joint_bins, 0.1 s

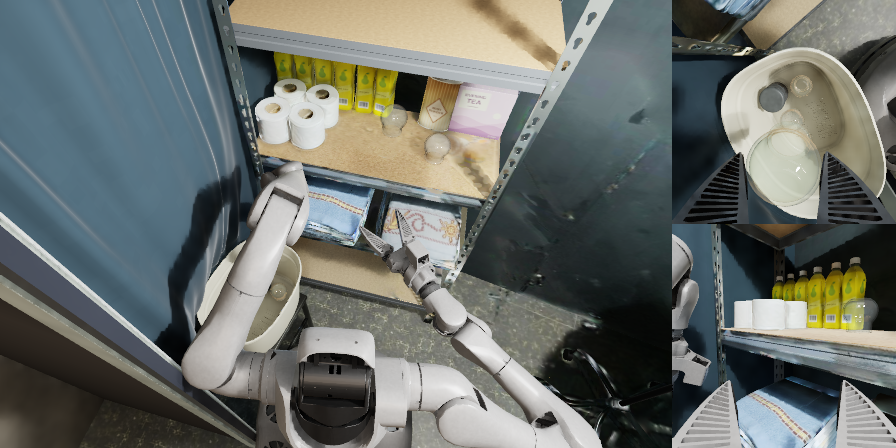R joints -94 -63 19 -151 57 -5 -14, 486 -97 585, 86 52 -3, 52 -86 1, 112. L joints -84 -23 -173 -89 -132 37 -40, 481 276 394, -8 29 -96, -73 -67 -14, 86. Camera -182 -8 1538, 56 3 -83, 6 -100 1

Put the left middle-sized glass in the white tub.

122 132 140 127 131 125 132 240 128 128 128 128 128 128 128 171
